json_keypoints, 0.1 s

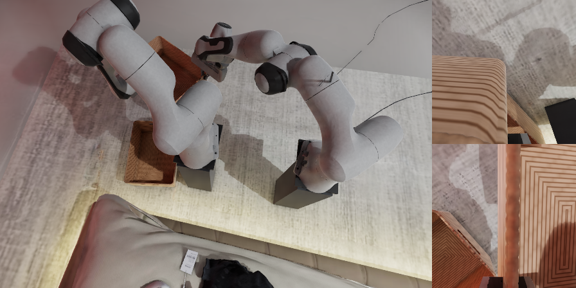R -332 -590 371, -9 17 -98, -86 48 16, 5. L -445 -318 373, 38 -28 -88, 49 87 -6, 4. Camera 319 -104 1493, -34 -7 -94, -20 98 0
{"right": {"points": [-321.6, -610.4, 489.1, -321.5, -595.9, 369.3, -343.2, -583.9, 373.4]}, "left": {"points": [-491.2, -284.4, 479.1, -439.4, -307.2, 372.6, -451.0, -327.9, 374.1]}}

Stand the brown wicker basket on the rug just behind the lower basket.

{"right": {"points": [-356.8, -617.4, 485.5, -358.1, -599.5, 366.5, -374.8, -589.1, 369.9]}, "left": {"points": [-510.3, -279.3, 471.9, -459.8, -308.2, 366.5, -470.4, -325.1, 367.9]}}
